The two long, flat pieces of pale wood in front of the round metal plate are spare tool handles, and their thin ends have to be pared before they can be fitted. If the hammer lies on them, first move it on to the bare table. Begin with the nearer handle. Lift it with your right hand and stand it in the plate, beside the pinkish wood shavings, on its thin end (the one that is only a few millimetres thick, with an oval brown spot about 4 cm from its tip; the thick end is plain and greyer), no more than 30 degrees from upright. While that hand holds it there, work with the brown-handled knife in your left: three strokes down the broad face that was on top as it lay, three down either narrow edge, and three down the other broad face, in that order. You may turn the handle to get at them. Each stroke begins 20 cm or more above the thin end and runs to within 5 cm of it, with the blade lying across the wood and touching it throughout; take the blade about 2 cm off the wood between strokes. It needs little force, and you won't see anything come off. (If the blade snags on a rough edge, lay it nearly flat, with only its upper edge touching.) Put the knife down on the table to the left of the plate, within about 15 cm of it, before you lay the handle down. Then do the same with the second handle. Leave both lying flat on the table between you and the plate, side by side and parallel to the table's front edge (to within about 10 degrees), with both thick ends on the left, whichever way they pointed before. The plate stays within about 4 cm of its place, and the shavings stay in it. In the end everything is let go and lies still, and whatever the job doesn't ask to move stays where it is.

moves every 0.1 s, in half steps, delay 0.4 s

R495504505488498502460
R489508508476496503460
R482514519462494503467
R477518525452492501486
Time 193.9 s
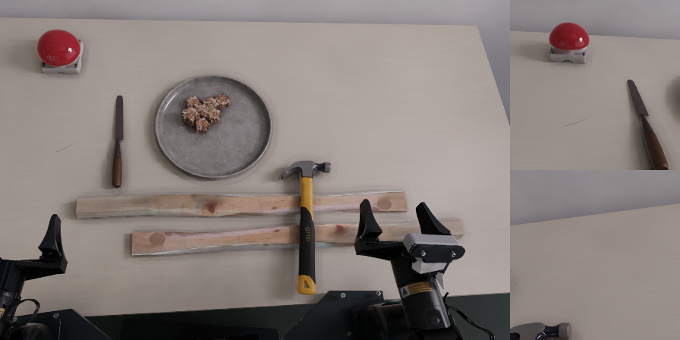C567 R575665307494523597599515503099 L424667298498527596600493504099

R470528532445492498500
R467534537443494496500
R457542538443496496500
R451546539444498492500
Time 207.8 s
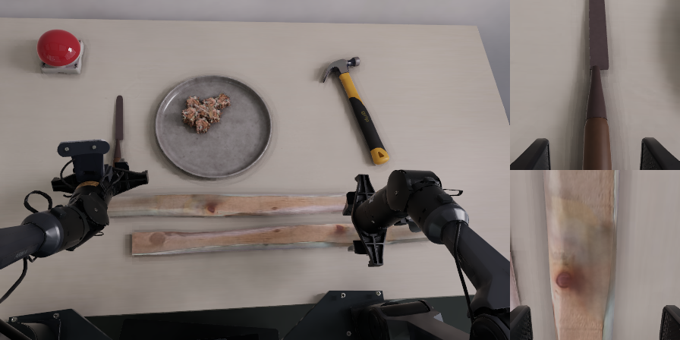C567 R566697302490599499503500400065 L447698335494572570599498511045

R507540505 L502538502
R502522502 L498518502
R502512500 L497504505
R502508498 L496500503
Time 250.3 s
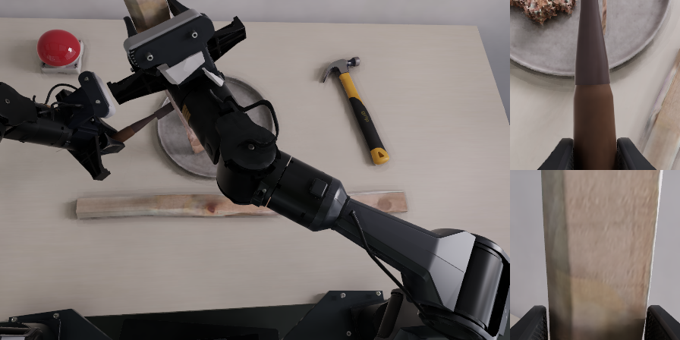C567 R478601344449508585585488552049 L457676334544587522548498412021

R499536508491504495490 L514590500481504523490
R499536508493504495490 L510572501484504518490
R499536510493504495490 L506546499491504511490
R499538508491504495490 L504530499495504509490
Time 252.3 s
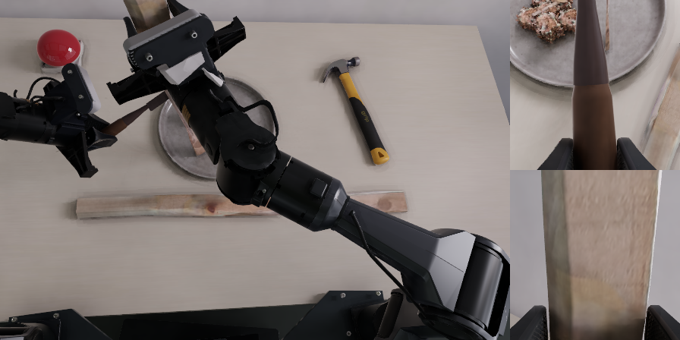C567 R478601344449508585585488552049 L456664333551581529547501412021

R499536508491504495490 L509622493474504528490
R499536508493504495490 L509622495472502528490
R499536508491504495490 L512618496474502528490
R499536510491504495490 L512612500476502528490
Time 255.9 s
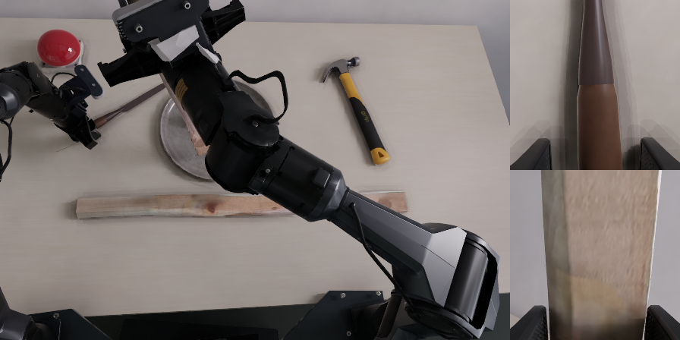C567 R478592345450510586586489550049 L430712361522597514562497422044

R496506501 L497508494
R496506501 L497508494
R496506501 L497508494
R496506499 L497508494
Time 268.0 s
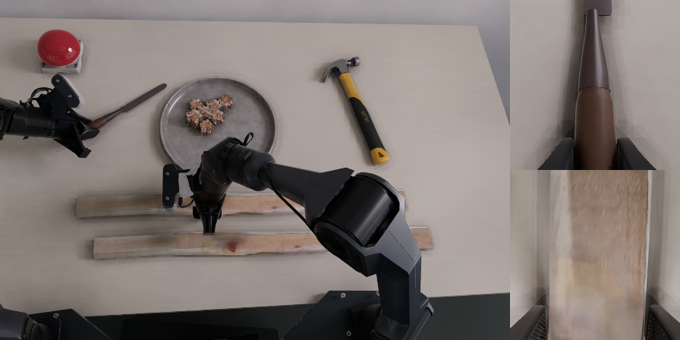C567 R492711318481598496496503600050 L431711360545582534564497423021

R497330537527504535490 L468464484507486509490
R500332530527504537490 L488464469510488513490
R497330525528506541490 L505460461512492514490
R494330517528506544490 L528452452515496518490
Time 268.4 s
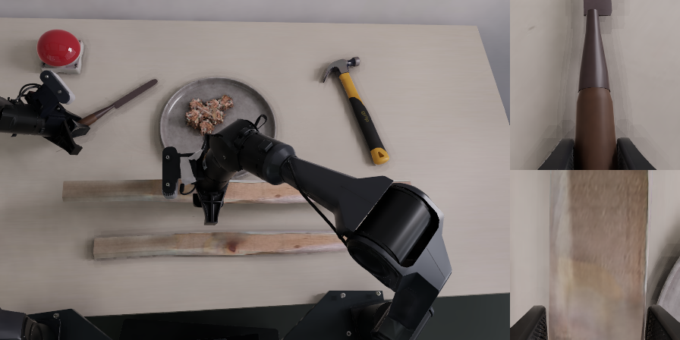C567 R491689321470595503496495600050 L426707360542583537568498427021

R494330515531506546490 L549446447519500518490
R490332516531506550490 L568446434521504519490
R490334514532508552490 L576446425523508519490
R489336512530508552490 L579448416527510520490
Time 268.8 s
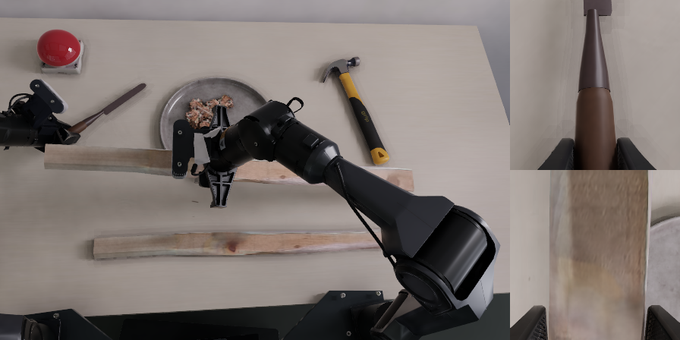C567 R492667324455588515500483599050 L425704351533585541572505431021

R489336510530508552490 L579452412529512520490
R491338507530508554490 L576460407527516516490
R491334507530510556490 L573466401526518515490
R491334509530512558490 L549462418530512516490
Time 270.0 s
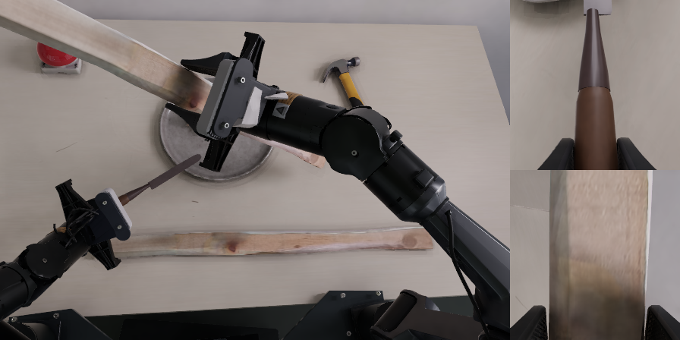C567 R486609328415527546534462586050 L455690308523572566545552427021

R526378553512540559490 L534436499529500494490
R517406550507536553490 L535430505529498492490
R508430541502532546490 L538420511529494490490
R500458532502528540490 L541412520528490486490
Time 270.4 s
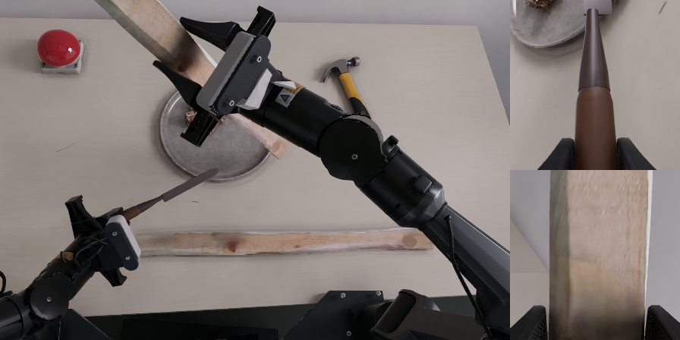C567 R485594334420501560557469576050 L460684304527561575538565434021

R498478529501528536490 L540410525526486484490
R502488518504522530490 L533414534524484485490
R507494505507514521490 L530418538522482485490
R512490496510506515490 L523430551516484488490
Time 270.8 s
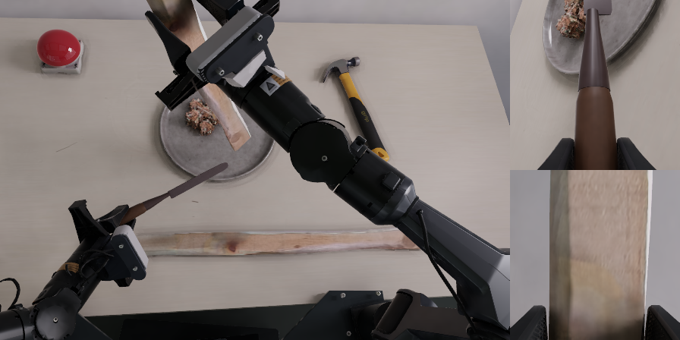C567 R484591341431489571572481567050 L464676304527550582539572443021

R513484494512504511490 L517438562515484490490
R515470494512502511490 L513454549511492492490
R515460494512502511490 L516466526507498495490
R513452494511504509490 L516476512505502493490
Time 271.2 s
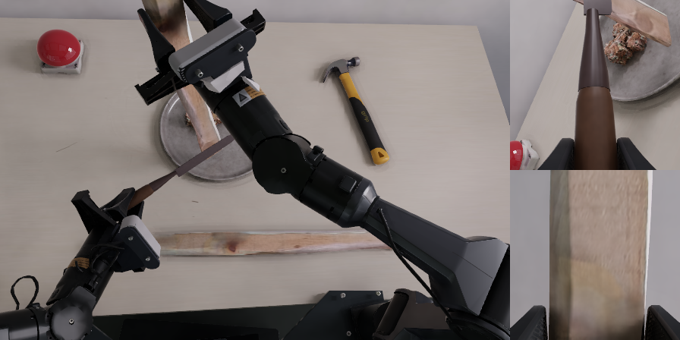C567 R482598343438486577579490561050 L468666311520540589547576456021

R515450494511504509490 L515478508503502494490
R516450496512504511490 L515480506503502494490
R516448496512504511490 L517478506505502493490
R516452496512504511490 L513482504505502495490
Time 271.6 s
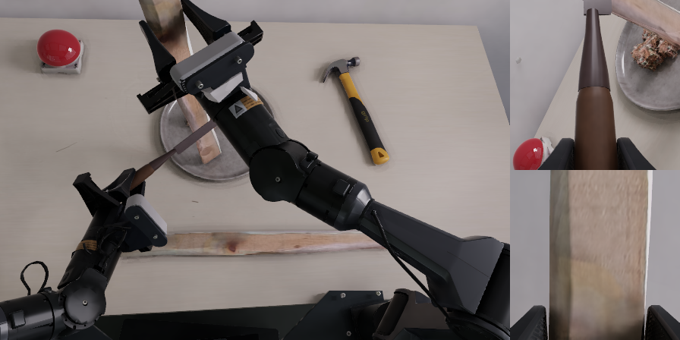C567 R482600343438486577578490562050 L467663315517538591548577459021

R511462494509502507490 L508488503
R507474495505500505490 L502494502
R503488495
hold
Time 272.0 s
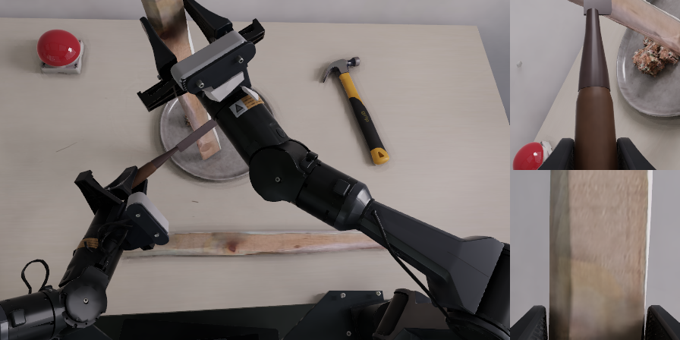C567 R483597343439482578579489560050 L469662316518537591549577459021

hold
hold
hold
hold
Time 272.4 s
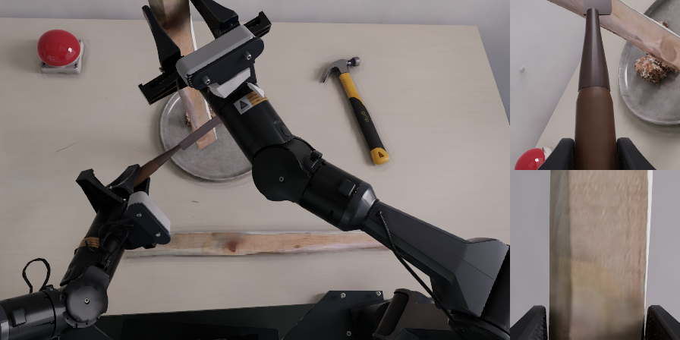C567 R484593343440479577580490559050 L470661316519536591549577459021

R500516500
R500530500
R500538502
R500538502
R495540505497500496490
R491544507495500493490
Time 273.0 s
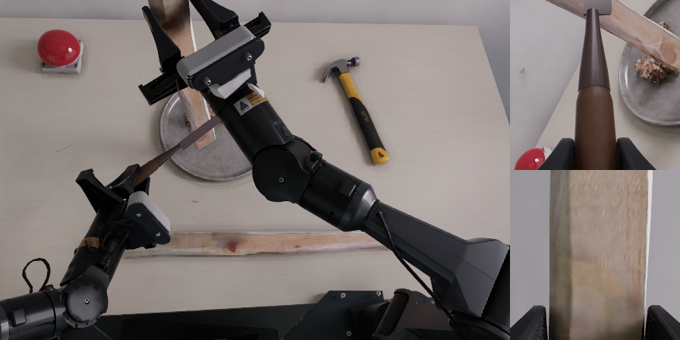C567 R484595343440479577580490560050 L469661316519536591550577460021

R487546508493500491490
R485550510491500491490
R485548510491500491490
R485552510491500491490
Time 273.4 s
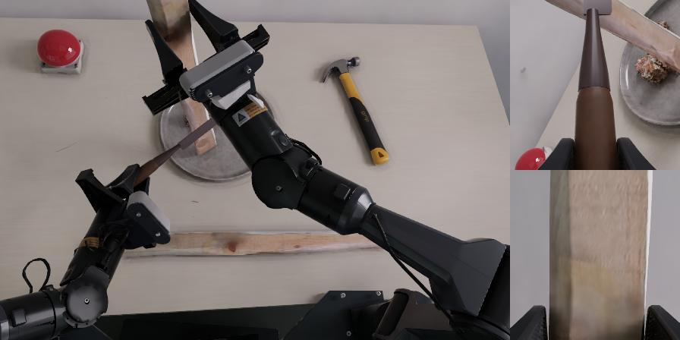C567 R484599342439480577579490560050 L469661316519536591550577460021

R485552510491500491490
R485550510491500491490
R487550510491500491490
R488550512491500491490
R488550512491500491490
R488550512491500491490
R487548510491498491490
R487546508491498491490
R487546508491498491490
R489544506491498491490
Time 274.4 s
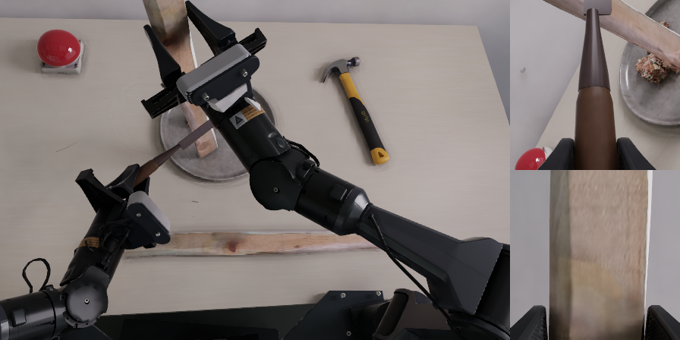C567 R483601342439480577579490560050 L469661316519536591550577460021

R489544506491498491490
R487544506491498491490
R487544506491498491490 L497500505
R486544504491496491490 L493500509498498500490
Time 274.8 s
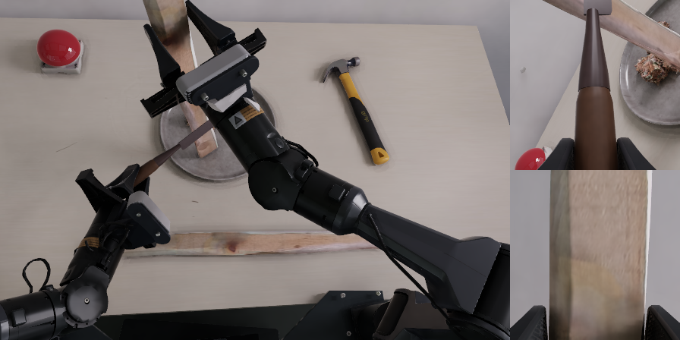C567 R483601343440480577580490560050 L469661316519536591550577460021

R486542504491496491490 L491500509
R489544506491496491490 L493502509
R489544506490498489490 L495502511498500500490
R489544506491498491490 L497500508
R489544506491498491490 L497500508
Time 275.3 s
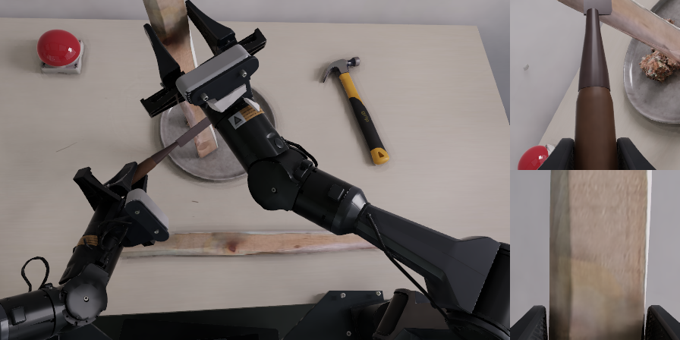C567 R483601343440479577580490559050 L468661317517536592551577461021

R489542506491496491490 L497500508
R489544506491496491490 L497500510
R489544506490498489490 L497500510
R489544506490498489490 L495500511
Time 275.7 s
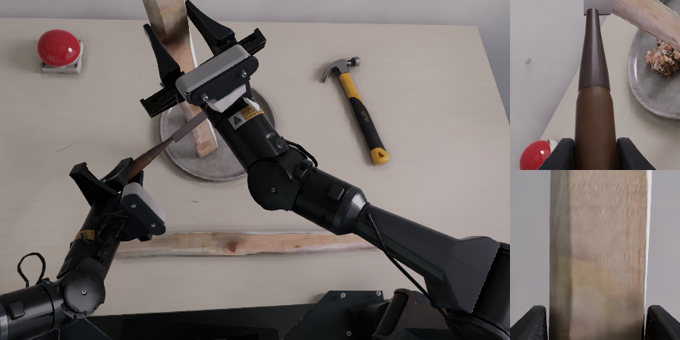C567 R483601343440479577580490560050 L466661319516536592551577461021

R489544506490498489490 L495500509
R489540506491498491490 L495500509
R489540506491498491490 L495502509
R488540504491498491490 L495502509
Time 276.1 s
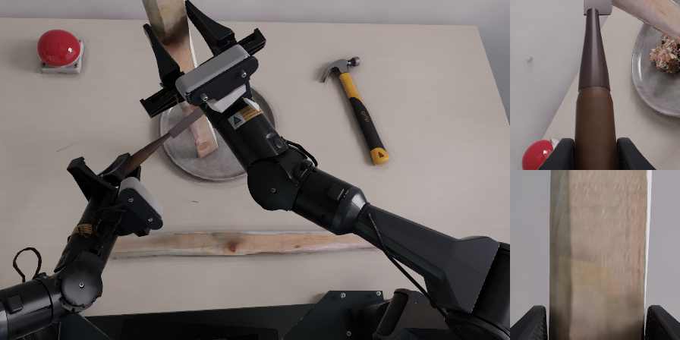C567 R483601343440479577580490560050 L465661321516536592550577461021

R488540504491498491490 L495502509
R488540504491498491490 L491502509
R488540504491496491490 L489502510
R488540504491496491490 L486502512
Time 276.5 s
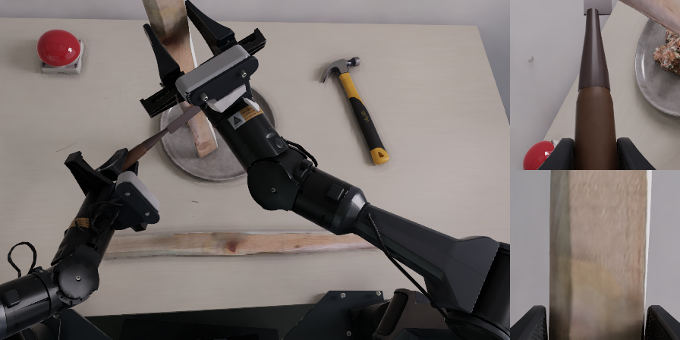C567 R483601343440479577580490559050 L464661323517536592550577460021

R488540504491496491490 L500500500500500500490
R488540504491498491490 L500500500
R488540504491498491490
R488540504491498491490
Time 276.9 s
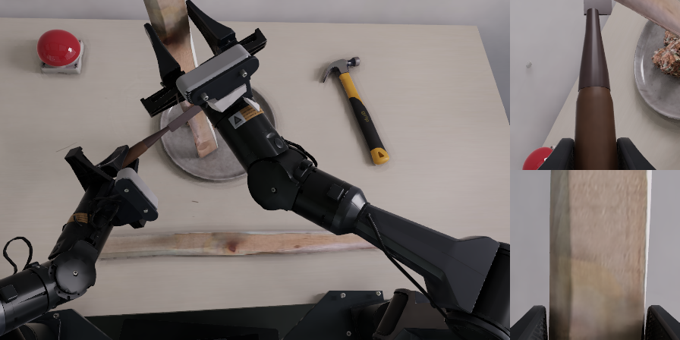C567 R483601343440479577580490559050 L464661324519537591548577459021

R488540504491496491490 L496512503496498501490
R488540504491496491490 L495522505494498503490
R488540504491496491490 L499550504489500508490
R488540504491498491490 L499574506483500510490
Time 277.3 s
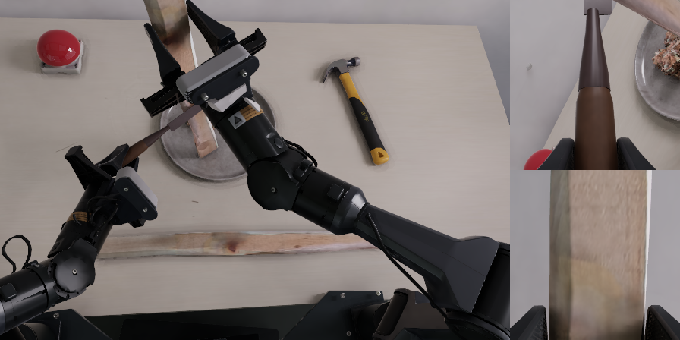C567 R484601343440479577580490559050 L464661324519536591548578459021

R488540504491498491490 L499600508478500515490
R488540504491496491490 L499612508474502516490
R488540504491496491490 L502618512472502518490
R488540504491496491490 L502620512472500516490
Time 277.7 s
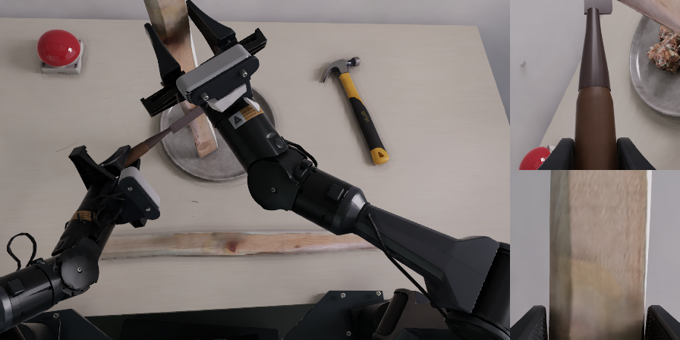C567 R484601343440479577580490559050 L464669326517542589544578455021

R488540504491498491490 L504616514472500516490
R488540504491496491490 L510608517476500514490
R488540504491496491490 L512584516481500511490
R488540504491496491490 L510564513485498508490
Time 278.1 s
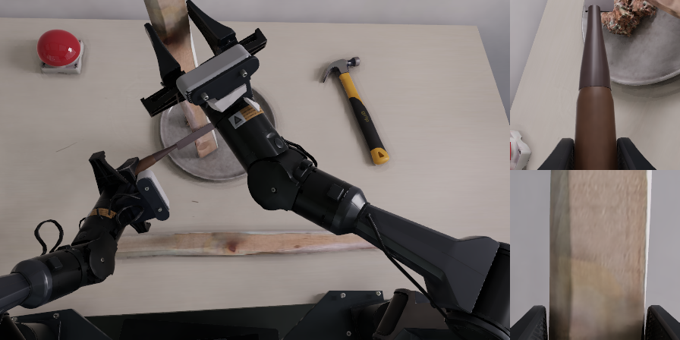C567 R484601343440479577580490559050 L464686327512555583536575445021

R488540504491496491490 L507538509490498503490
R488540504491496491490 L505524507494498501490
R488540504491498491490 L515494480499498496490
R488540504491496491490 L530470453505498493490
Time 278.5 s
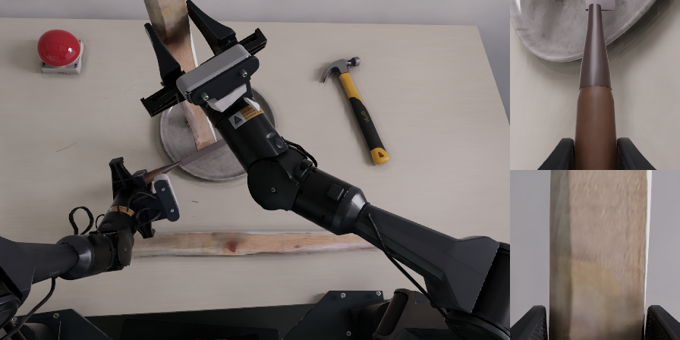C567 R484601343440479577580490559050 L465702329507565575530571436021

R488540504491496491490 L524470458505500495490
R488540504491496491490 L509480475
R488540504491496491490 L495492491
R488540504491496491490 L495494495
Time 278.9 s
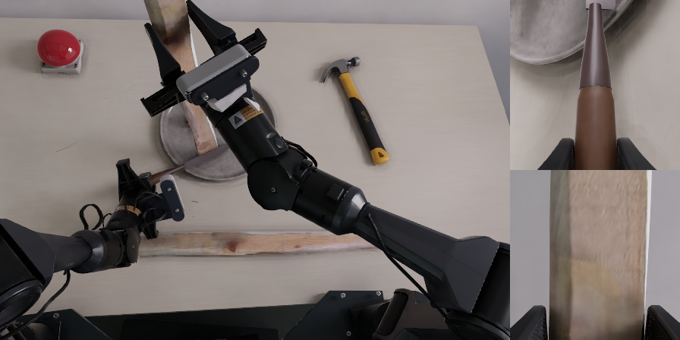C567 R484601343440479577580490559050 L468703327508566575530570435021

R488540504491496491490 L497494496
R488540504491496491490 L497494496
R488540504491498491490 L497496496
R488540504491496491490
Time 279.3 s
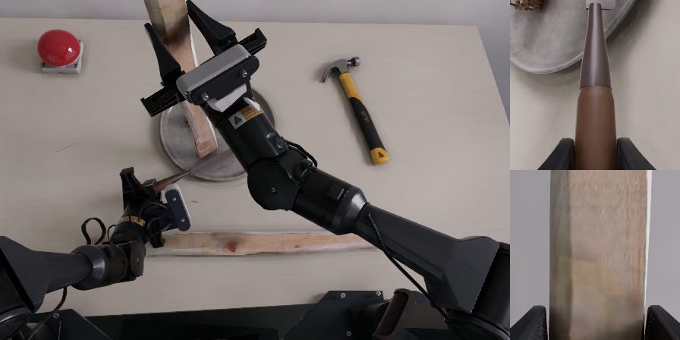C567 R484601343440479577580490559050 L469701324508565576531571436021

R488540504491496491490
R488540504491496491490
R488540504491496491490
R488540504491496491490 L498440482511492492490
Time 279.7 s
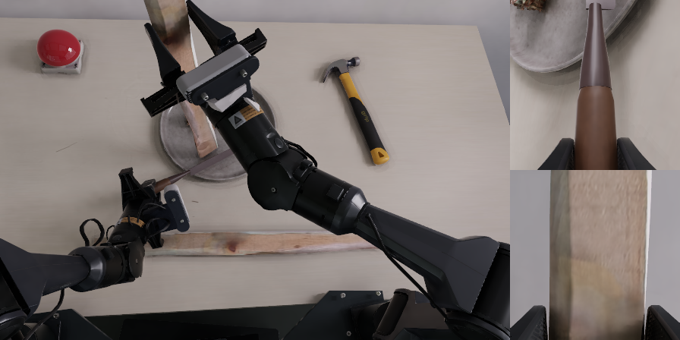C567 R484601343440479577580490559050 L469700323508565576531571437021

R488540504491496491490 L495380464524482483490
R488540504491498491490 L491328465537484473490
R488540504491498491490 L484310472542486466490
R488540504491496491490 L476346499535492473490
R488540504491496491490 L469388521526496480490
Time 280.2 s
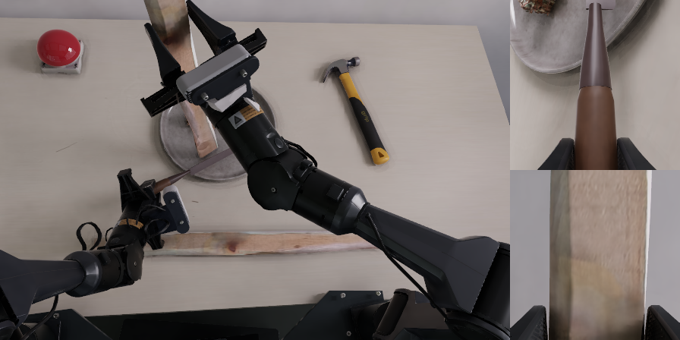C567 R484601343440479577580490559050 L470688320509557582538574444021

R488540504491496491490 L469444539513500490490
R488540504491496491490 L474474546506502497490
R488540504491496491490 L491502534
R488540504491496491490 L499516520496504503490
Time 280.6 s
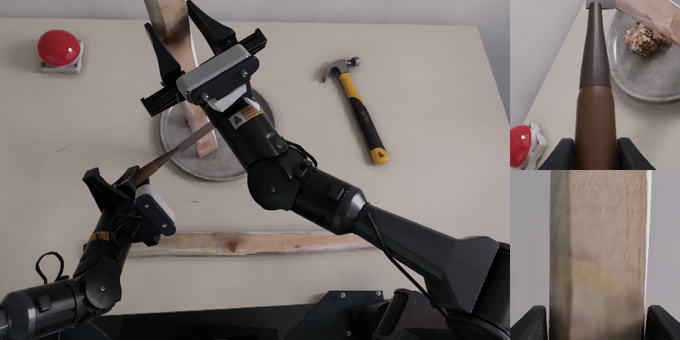C567 R484601343440479577580490559050 L466665319511540591552576460021

R488540504491496491490 L500544514489500506490
R488540504491496491490 L500574512481498511490
R488540504491496491490 L502598512476498515490
R488540504491496491490 L502610512474500518490
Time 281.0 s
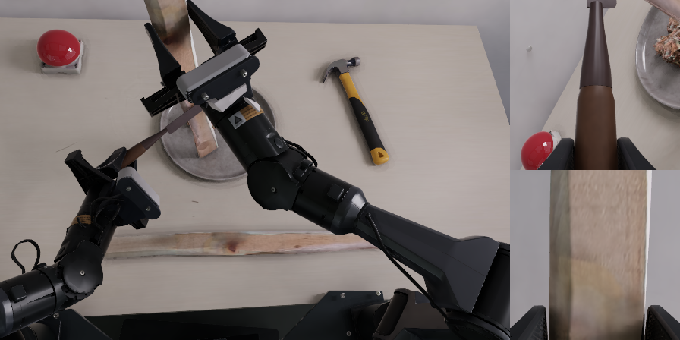C567 R484601343440479577580490559050 L463663324513538592551577461021

R488540504491496491490 L504616516472500518490
R488540504491496491490 L506620517472500518490
R488540504491496491490 L508618517472500518490
R488540504491496491490 L515608520474500516490
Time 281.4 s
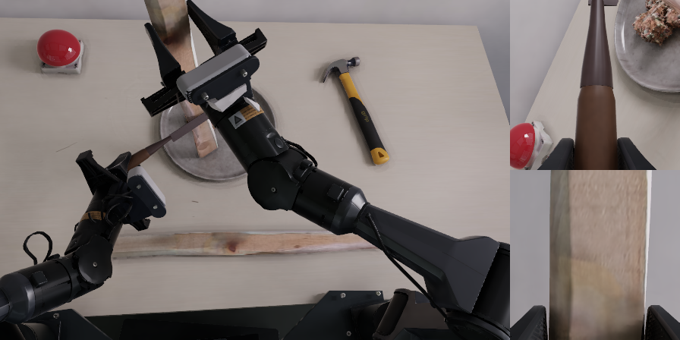C567 R484601343440479577580490559050 L463675326509548587544576453021

R488540504491496491490 L517586520479500511490
R488540504491496491490 L516570516483500508490
R488540504491496491490 L512546512488498504490
R488540504491496491490 L510530511492498501490
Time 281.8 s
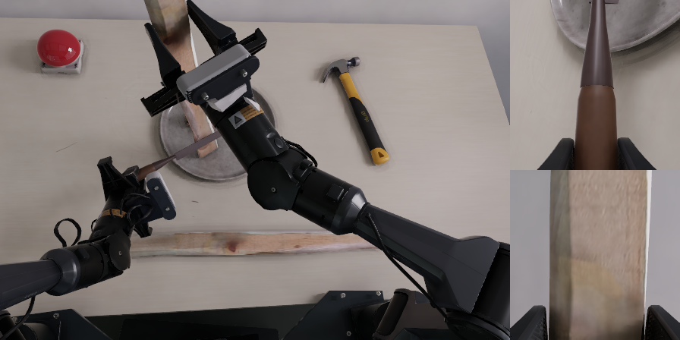C567 R484601343440479577580490559050 L463695327502562578535573441021

R488540504491496491490 L520500483499498496490
R488540504491496491490 L532476457505498491490
R488540504491496491490 L529422445518492485490
R488540504491496491490 L514374443530486482490
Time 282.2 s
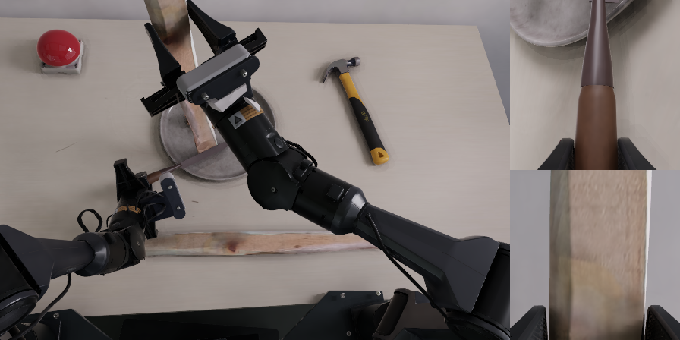C567 R484601343440479577580490559050 L464703328499567574531571436021

R488540504491496491490 L498336460542486470490
R488540504491496491490 L490318473547488461490
R488540504491496491490 L480350501540492466490
R488540504491496491490 L473388524529496476490
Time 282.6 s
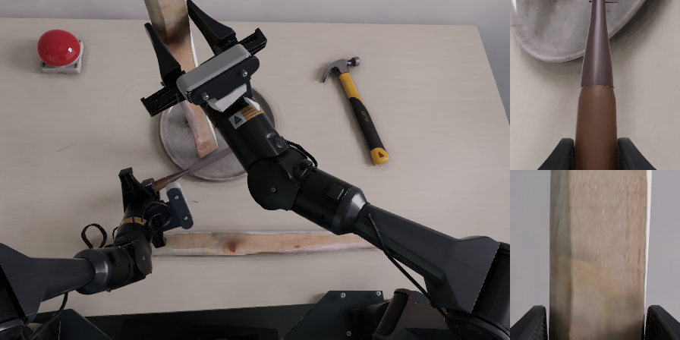C567 R484601343440479577580490559050 L469692321502560580537574444021

R488540504491496491490 L469446539515498490490
R488540504491498491490 L470480547506502497490
R488540504491496491490 L486508532498504502490
R488540504491496491490 L499522518494506503490
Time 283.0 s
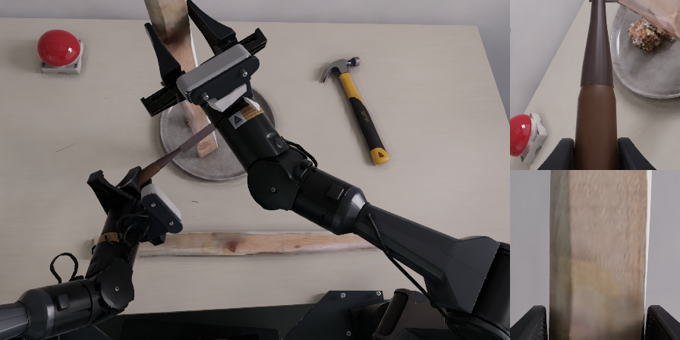C567 R484601343440479577580490559050 L467666320506540592555575464021

R488540504491496491490 L499546510487502508490
R488540504491496491490 L499574508482500515490
R488540504491496491490 L499598510474500520490
R488540504491496491490 L500608512471500522490
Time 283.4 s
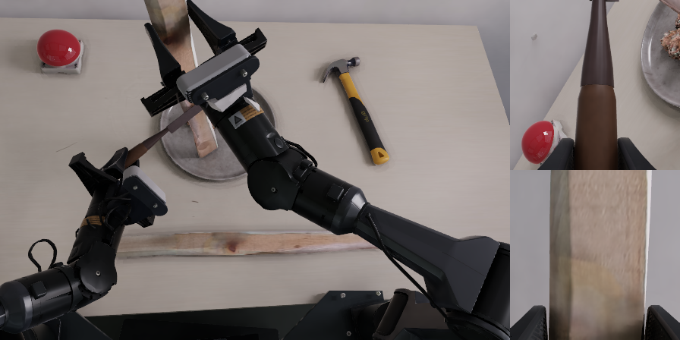C567 R484601343440479577580490559050 L463664325507538592555576465021

R488540504491496491490 L504612514469502523490
R488540504491496491490 L506612517471502522490
R488540504491496491490 L513606520473502520490
R488540504491496491490 L517602522474500518490
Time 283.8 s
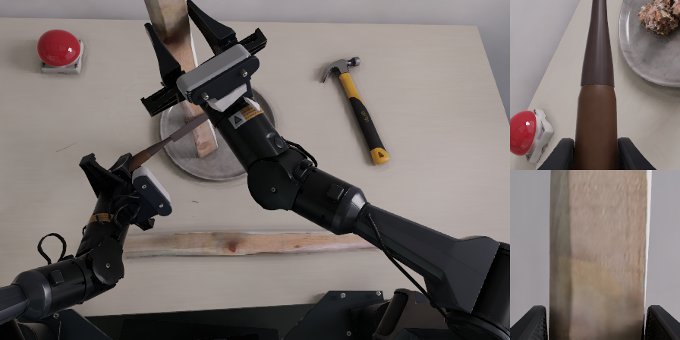C567 R484601343440479577580490559050 L462680326502551586545577454021

R488540504491496491490 L519584518478500513490
R488540504491496491490 L516568516483500510490
R488540504491496491490 L510546511489500508490
R488540504491496491490 L509532509492500503490
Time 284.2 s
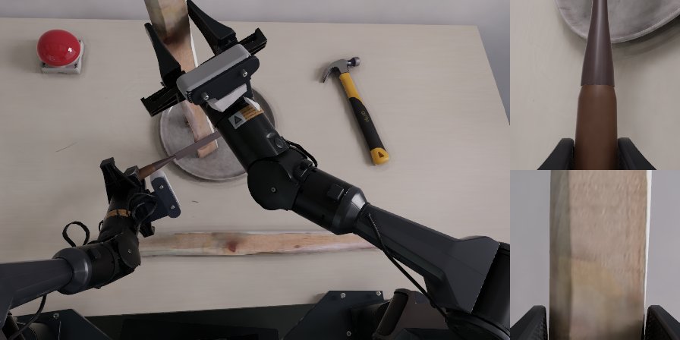C567 R484601343440479577580490559050 L463697328494563577534574442021

R488540504491496491490 L520502483497500496490
R488540504491496491490 L534478457505500491490
R488540504491496491490 L548438425510494470490
R488540504491496491490 L549404404514488454490
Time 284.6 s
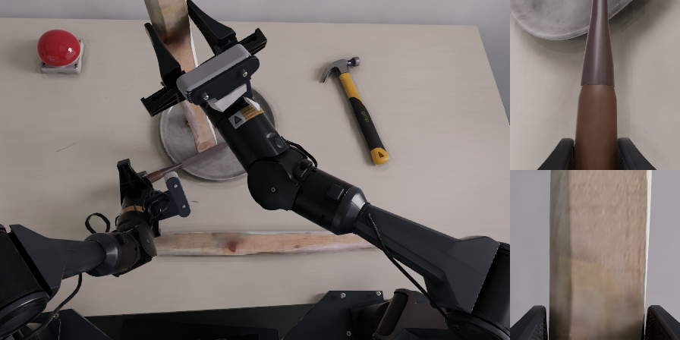C567 R484601343440479577580490559050 L464703328492567574530572438021

R488540504491496491490 L543414403509482434490
R488540504491498491490 L536436410504478425490
R488540504491498491490 L528462423499476419490
R488540504491496491490 L525470432497474418490
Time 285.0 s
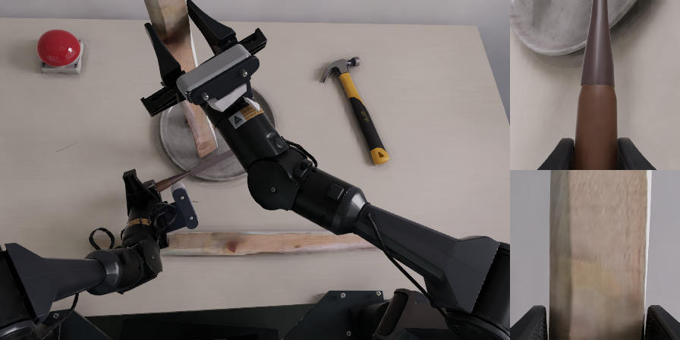C567 R484601343440479577580490559050 L471695319499563577539571442021

R488540502491496491490 L521474445495474418490
R488540504491496491490 L515474451493472418490
R488540504491496491490 L515474462489472419490
R488540504491496491490 L516470470486472417490
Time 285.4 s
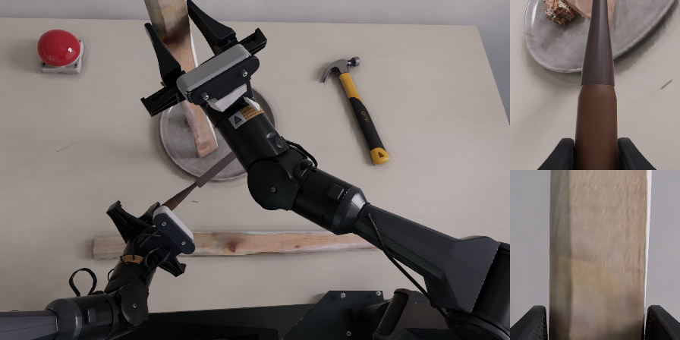C567 R484601343440479577580490559050 L477685305515558580572549450021

R488540504491496491490 L519468477485472419490
R488540504491496491490 L522466483485474419490
R488540504491496491490 L527464490483474420490
R488540504491496491490 L529462494481474420490
